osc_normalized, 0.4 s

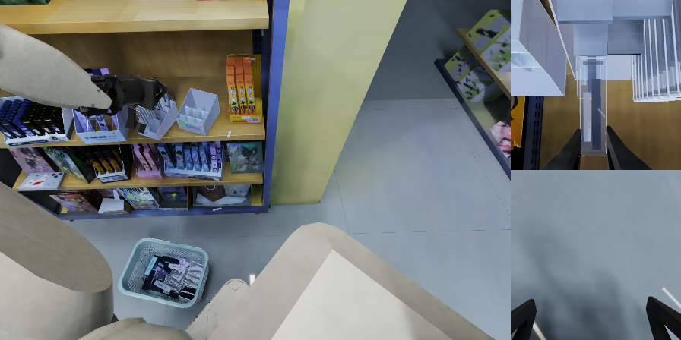R 473 -328 52, 77 -6 -63, 3 -99 13, 89. L 361 647 690, 80 22 -56, -28 96 -2, 20. Base. Head 40 58. Camera 106 86 1156, 41 35 -84, 65 -76 0

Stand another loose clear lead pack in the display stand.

[0.000, 0.000, 0.000, 0.000, 0.000, 0.000, -0.98, 0.003, -0.018, -0.059, 0.007, 0.000, 0.014, 0.82, 0.000, 0.000, 0.000, 0.000, 0.000]
